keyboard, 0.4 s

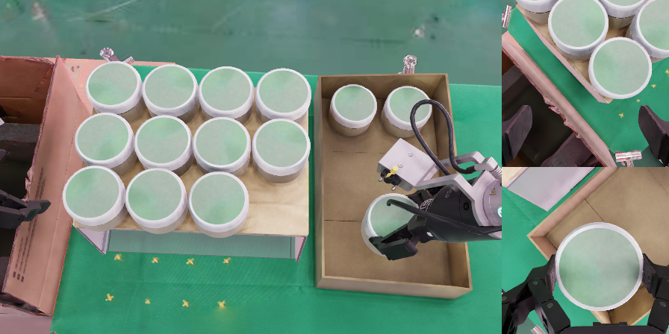R 212 782 240, -25 95 21, 67 1 74, 83. L -299 671 263, 33 89 32, 70 0 -71, 96. Camera 969, 0 92 39, 100 0 0

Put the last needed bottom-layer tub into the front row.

R> a50 r63 s3 k1 e2 l1 x12 L> x1
